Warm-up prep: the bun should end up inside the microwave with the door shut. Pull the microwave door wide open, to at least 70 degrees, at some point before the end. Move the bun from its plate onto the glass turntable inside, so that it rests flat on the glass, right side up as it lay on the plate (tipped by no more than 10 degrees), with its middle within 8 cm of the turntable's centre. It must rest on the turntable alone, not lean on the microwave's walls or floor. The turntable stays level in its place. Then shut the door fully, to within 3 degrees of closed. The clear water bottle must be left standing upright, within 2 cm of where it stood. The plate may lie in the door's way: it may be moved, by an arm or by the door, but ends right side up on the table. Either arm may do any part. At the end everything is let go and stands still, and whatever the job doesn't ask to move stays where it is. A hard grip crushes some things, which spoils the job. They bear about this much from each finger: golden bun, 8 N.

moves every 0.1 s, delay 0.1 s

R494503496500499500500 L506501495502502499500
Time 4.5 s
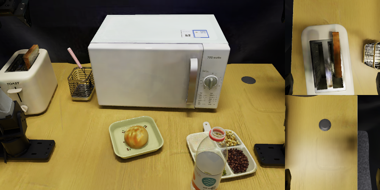C537 R615562422501589546600501496098 L393565431502590543600500497098

R488505491501498500500 L512501490504504498500
R479509483501497500500 L523502481507507497486
R471508477503496500500 L533499475510510495486
R471506476504496500500 L536498474511511494492
R472507476504497500500 L536499475512511493488
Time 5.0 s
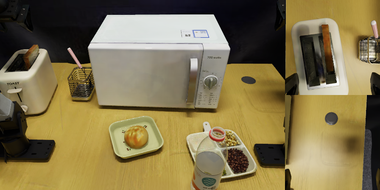C537 R608567416498590544600501502098 L400566425506588547599499490085

R473509478504498500500 L537501477512510493488
R471512477504498500500 L538502477512511492493
R482507485503500500500 L527499485509507493500
R483506485504501500500 L526498486509506493488
R480507485503501500500 L529499484509507493489
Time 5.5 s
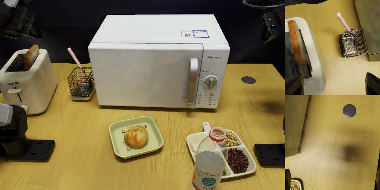C537 R595571407493588546599501511098 L412567414519579558597495475070

R473513479503499500500 L536504479510509493494
R483506484503502501500 L523501486508504495500
R485506485504504501500 L520499487509502494491
R482508485504504501500 L520499488510500494491
R474513480503501500500 L529504483510504494495
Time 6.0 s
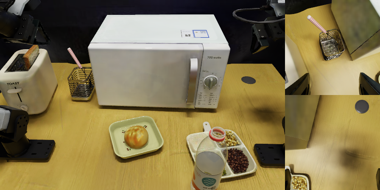C537 R584576399490588547598501518098 L425568404534572561591492458056

R473512481503503501495 L529504483512503493500
R474510485504507501495 L525502489514498491500
R475511487504508501500 L523503494514495490500
R473511490504509500500 L524502496514494489500
R471512493503510500500 L525501498514494488500
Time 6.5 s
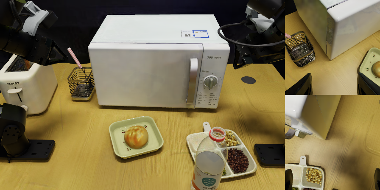C537 R570581389485587547596501527094 L441574391552563558577494437054

R469510495504510501500 L525501498514495487500
R467509495504509502500 L528502496514498487500
R465507495505508502500 L531502493513500488500
R464506495505507503500 L534501491513502488500
R462505496505506503500 L535500490513503488500
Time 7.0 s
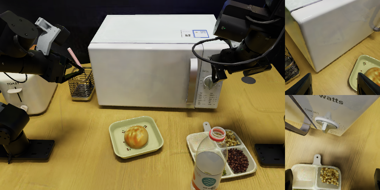C537 R555589384491588546597497524094 L453579386561549562572497431054

R459502496505506505500 L535500489512504488500
R458500496505505505500 L534499488512505489500
R458501495505504504500 L528495491510504490500
R458502495504503504500 L522493494509503491500
R459502495504503503500 L517491496507502492500
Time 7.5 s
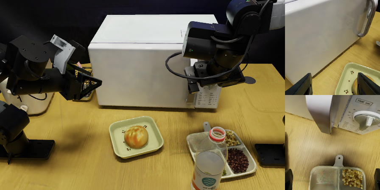C537 R539595380492588547598497522094 L466584380571537560565500424054

R458502494504503503500 L510491498505500494500
R458503493505502503500 L505493500504499496500
R459504493505502502500 L501495502503499497500
R460505492506501502500 L499497503502498498500
R460506491507501503500 L499498503
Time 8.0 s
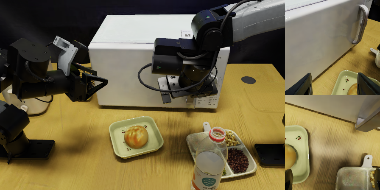C537 R519600375490587548598499521094 L470583379574531560563500422054

R462507490507500503500 L499498502
R465509488510498503500 L498498502
R465511487512497504500 L499499501
R467512486514496504500
R469511487514496505500
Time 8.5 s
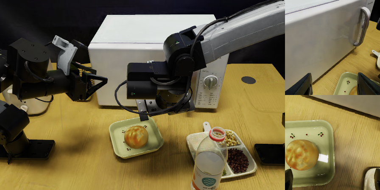C537 R507607369487584553597499525094 L469582379573529562565500424054

R473508490514496505500
R477504492513497505500
R480501495512498505500
R483499496511498504500
R487497498509499504500
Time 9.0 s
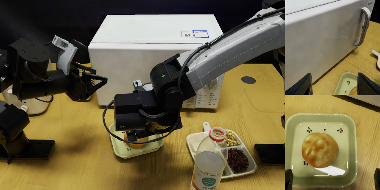C537 R498614363480577561595500532094 L469582379573529562565500424054

R489497499509499503500
R491497499508499503500
R491498499508499502500
R491498498508499501500
R492499498508499501500
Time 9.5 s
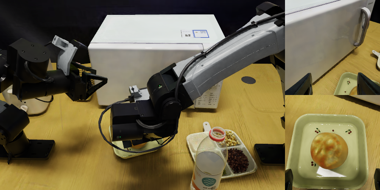C537 R495615362477574563594501534094 L469582379573529562565500424054

R494498499507499501500
R496496501506500501500
R498494503506500500500
R499495503506500500500
R499495503505500500500
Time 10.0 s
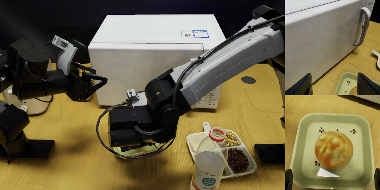C537 R493616361475572564594501535094 L469582379573529562565500424054

R499495503505500500500
R499496502504500499500
R500497501503500499500
hold
R503499501
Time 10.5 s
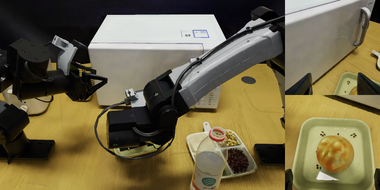C537 R492615361475570567594500535094 L469582379573529562565500424054

R502500501
hold
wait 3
R499507503
R497513507
R495525513
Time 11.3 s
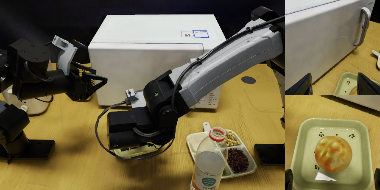C537 R492615361475569568594500535094 L469582379573529562565500424054

R495534517
R496531516
R494528515
R492522511
R493521510
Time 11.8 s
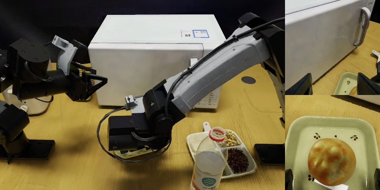C537 R491623366476569568594499534094 L469582379573529562565500424054

R495520510
R496519509
R497517508
R497516507
R499515505
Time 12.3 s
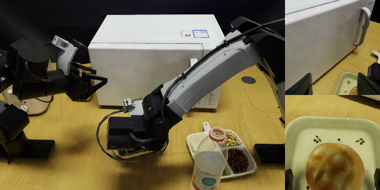C537 R490628369475568569594500534094 L469582379573529562565500424054

R499515505
R500515506
R500515506
R501514505
R501512502
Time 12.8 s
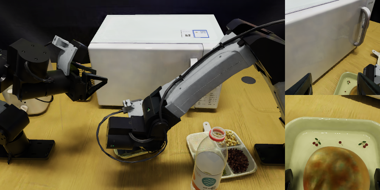C537 R489630371475568569594500534094 L469582379573529562565500424054

R501510501
R502510500
R502510500
R502510500
R502509501
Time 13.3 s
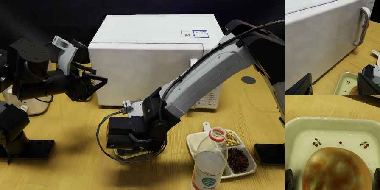C537 R489631372475568568594500535094 L469582379573529562565500424054

R501506501
R500503500
hold
hold
hold
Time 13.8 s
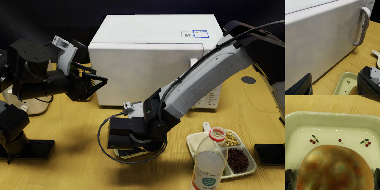C537 R489633372475570567594499535094 L469582379573529562565500424054

hold
R501499500500500500471
R501500500500500500471
R501499500500500500484
hold
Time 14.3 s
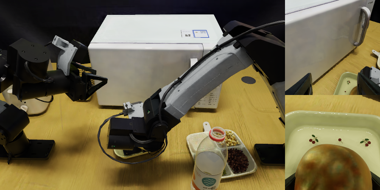C537 R489633372475570567594499535066 L469582379573529562565500424054

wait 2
R500492501
R500484501
R500470502
R499456504
R503444506 L503504500500502502491
R506435508500499504500 L506509499499504504491
R517439510499498504500 L511517497497508507480
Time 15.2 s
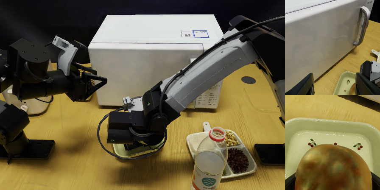C537 R491627373477571567593496536066 L470583379574530561564500423048

R526447511499497503500 L515522495495510509484
R530461511499497501500 L516522494495511509491
R533468511499497500500 L519522491494513509485
R533470510499496500500 L521523491493515508485
R533470510499496501500 L521522491493515508492
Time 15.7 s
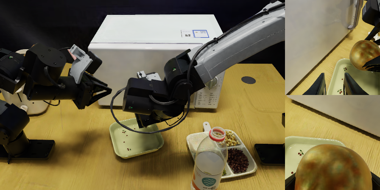C537 R503611377475572565592497538066 L475594378573546550554506416016

R535470508499495502500 L523524489493516508493
R537473506500494503500 L524525487493517508493
R534479503500494503500 L523522488493515506500
R533487498501492504500 L523522489493515505500
R532493494502491505500 L523521489493515504500
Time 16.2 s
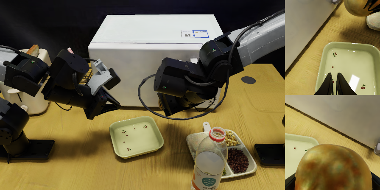C537 R517605379472572564590497543066 L480607375571561535540505409008

R532498492502490505500 L523519491494514504500
R530498490503490507500 L520513492495512502500
R527498487503489509500 L519504493497510499500
R527499486504489509500 L518497495498508497500
R526498488504490509500 L516492498499505495500
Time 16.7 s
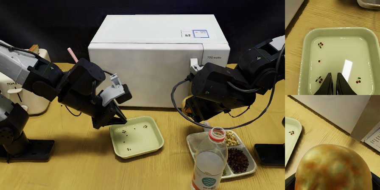C537 R534608376464570561584496554066 L483618372567572520527502404008

R523497491504491508500 L514488500500503495500
R520496494505493507500 L513485502500501494500
R516495496505495507500 L512485503500501494500
R513495497504497505500 L512486503500500494500
R512495499504498504500 L512486503501500494500
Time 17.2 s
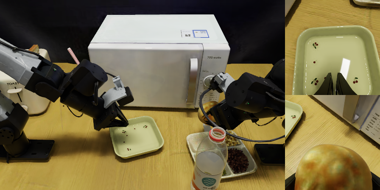C537 R545611371452566557576499565066 L485619371567572517524501403008

R510495500503499504500 L510487502501500495500
R509495500503499504500 L507492502501500497500
R509495500503500504500 L503496501
R508495500503500505500
R508495501502500505500
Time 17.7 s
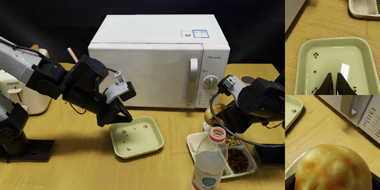C537 R548612370450565557573498568066 L488616372570569518524500403008

R507495502502501505500
R504494502502502505500
R501494502501502504500
R500493503501503504500
R499493503501502504500
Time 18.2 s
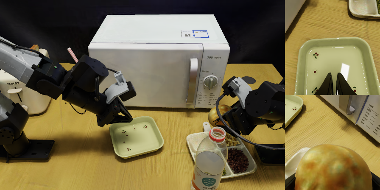C537 R551612369448564556572498569066 L488615372570569518524500403008

R499493503501502505500
R499492503501502505500
R499494502501502504500
R498495501500502503500
R498497500 L499501501
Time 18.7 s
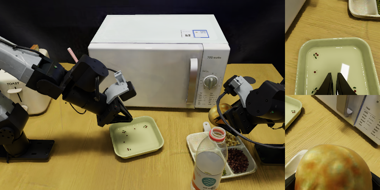C537 R551611370448563558573499568066 L488615372571569518524500403008

R498497500 L499502501
R498497499
R498498499
R498498499
R498498499
R498498499
R498498499
R499498499
R499498499
R499498499
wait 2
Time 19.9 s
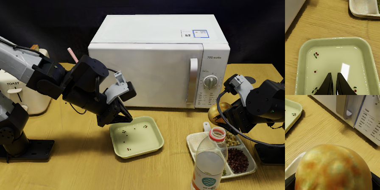C537 R550610370447562558574500567066 L488616372570569518524501403008

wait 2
L501506499500502500500
L502511498500504500500
L506525495500508500500
L510535491499512499500
L510529490499512498500
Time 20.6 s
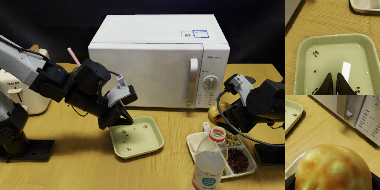C537 R550610370447562558574500567066 L488621372569571517522502402008

L514523486498512495500
L519517483499512492500
L520515477499510493500
L518512470499508494500
L521500462499505493500
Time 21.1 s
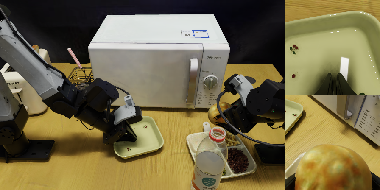C537 R550610370447562558574500567066 L490635368568573509511502401008

L522494460498502493500
L523493462498499495500
L523493464498497496500
L521495464498496497500
L518498464498495498500
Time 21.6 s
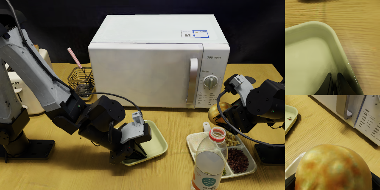C537 R550610370447562558574500567066 L498635351572570504503502400008

L514497468498495500500
L512496472498495500500
L507485486498495501500
L503478497499495501500
L504474514500489500500
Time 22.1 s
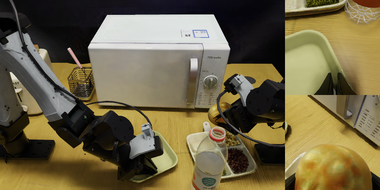C537 R550610370447562558574500567066 L504631338572569504504502400008

L508469524501484497500
L515469534502478495509
L517472540502475495509
L511480532502480496506
L511482532502480496507
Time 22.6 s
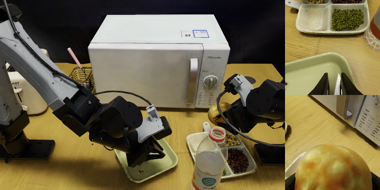C537 R550610370447562558574500567066 L511620348574564521525503403016

L511485534502478497507
L510488528502481498500
L512486531502479497507
L510487534503478497506
L508491529502481498500
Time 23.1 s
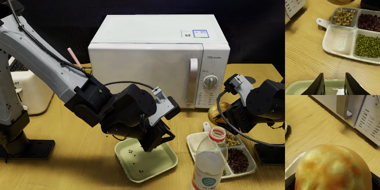C537 R550610370447562558574500567066 L516614357571560537544504410027

L509488533503479497506
L510486535503478497506
L508489528502482498500
L508487532503480497507
L507488532503479498507
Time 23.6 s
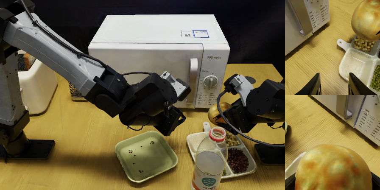C537 R550610370447562558574500567066 L523608368563556554563503422035

L507491528503481498500
L505491528503482498507
L501493525503483499507
L502493524503484499500
L502493521502485499500
